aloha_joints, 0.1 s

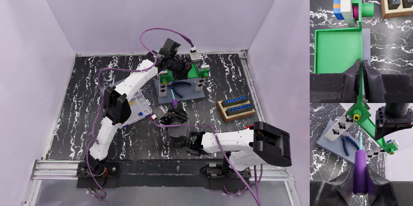R joints 74 77 32 34 65 -37, 238 -63 193, 99 15 -9, 16 -65 74, 22. L joints -39 135 138 -47 30 29, 413 -123 192, 15 -78 -61, -99 -17 -3, 3. Camera -186 13 939, 51 2 -86, 1 -100 -2
[-0.688, 2.359, 2.402, -0.828, 0.522, 0.506, 0.03, 1.291, 1.350, 0.563, 0.591, 1.137, -0.654, 0.25]

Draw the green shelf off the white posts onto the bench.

[-0.689, 2.355, 2.400, -0.822, 0.519, 0.507, 0.00, 1.227, 1.184, 0.484, 0.524, 1.103, -0.398, 0.00]
